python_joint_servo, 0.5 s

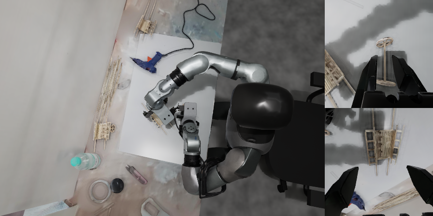R joints -107 -25 92 35 12 -4 76, 321 -9 88, -2 0 -100, 63 78 -1, 82. L joints -53 44 -58 -34 -54 58 -1, 189 -40 39, 13 -67 -73, -99 -17 -2, 25. Camera 249 185 978, 5 -22 -97, -98 -22 0
right.servo_j([-1.862, -0.429, 1.603, 0.603, 0.205, -0.065, 1.328])
right.gripper.move(0.082)
left.servo_j([-0.927, 0.769, -1.008, -0.592, -0.938, 1.004, -0.011])
left.gripper.move(0.025)

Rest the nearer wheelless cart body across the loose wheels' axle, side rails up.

right.servo_j([-1.834, -0.348, 1.682, 0.738, 0.242, -0.121, 1.272])
left.servo_j([-0.927, 0.907, -0.888, -0.726, -1.085, 1.052, -0.007])
left.gripper.move(0.026)
